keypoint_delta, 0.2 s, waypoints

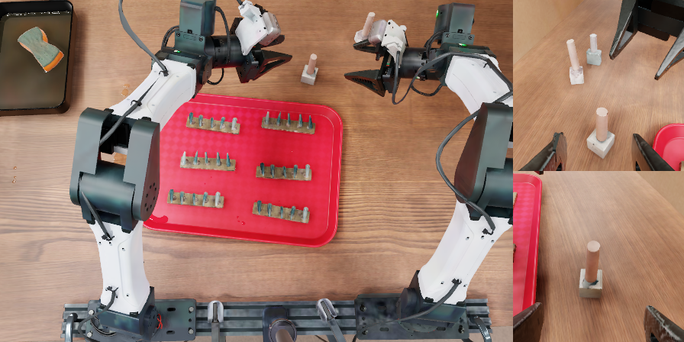R 195 777 462, -84 44 32, 33 -7 94, 64. L 44 743 468, 90 35 27, 30 -1 -95, 42. Camera 891, 0 96 29, 100 0 0

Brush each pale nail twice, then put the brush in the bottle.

R500500500499501497502500505 L490466501503496504500486512
